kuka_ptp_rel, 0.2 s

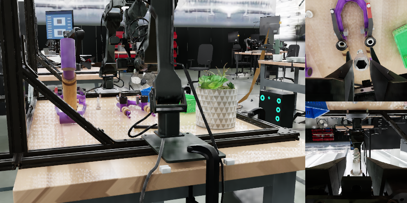R joints -9 105 53 40 -13 -1, 40 55 176, -8 97 -23, -100 -8 2, 32. L joints 7 108 107 -78 1 -164, 40 64 213, 0 -18 -98, 99 -15 3, 20. Camera -283 -1223 269, 30 94 -17, 95 -30 0

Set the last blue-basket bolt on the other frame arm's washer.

R: PTP_REL {A1 0.05, A2 0.07, A3 -0.11, A4 0.42, A5 0.04, A6 -0.03}
R: GRIP(32.2)
L: GRIP(0.0)
